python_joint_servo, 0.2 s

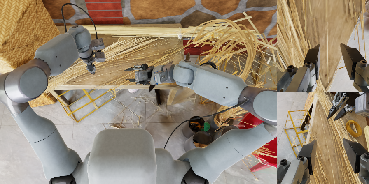R joints -99 -50 58 116 68 16 -17, 448 14 601, 26 80 -54, 84 9 53, 41. L joints 106 75 -50 -84 -81 31 53, 523 196 497, 0 0 -100, -96 -27 0, 30. Camera -8 -36 1572, 35 0 -93, -2 -100 -1
right.servo_j([-1.732, -0.864, 1.006, 2.028, 1.190, 0.281, -0.293])
right.gripper.move(0.041)
left.servo_j([1.856, 1.302, -0.867, -1.472, -1.417, 0.534, 0.926])
left.gripper.move(0.030)

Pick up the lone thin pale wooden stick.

right.gripper.move(0.040)
left.servo_j([1.884, 1.301, -0.869, -1.472, -1.420, 0.533, 0.898])
